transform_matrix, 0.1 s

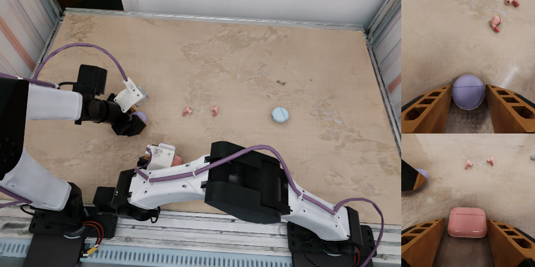R 163 102 14, 80 -16 -58, -20 -98 0, 69. L 298 208 18, 38 -46 -80, -75 -66 2, 49. Camera -125 8 716, 48 1 -87, 6 -100 2
right matrix: 0.565 -0.204 0.799 0.163 -0.121 -0.979 -0.164 0.102 0.816 -0.004 -0.578 0.014; gripper: 0.069
left matrix: 0.544 -0.747 0.384 0.298 -0.589 -0.665 -0.460 0.208 0.598 0.024 -0.801 0.018; gripper: 0.049

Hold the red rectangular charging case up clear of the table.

right matrix: 0.568 -0.204 0.798 0.163 -0.113 -0.979 -0.170 0.099 0.815 0.006 -0.579 0.014; gripper: 0.060
left matrix: 0.543 -0.747 0.384 0.298 -0.589 -0.665 -0.460 0.208 0.599 0.024 -0.800 0.018; gripper: 0.045
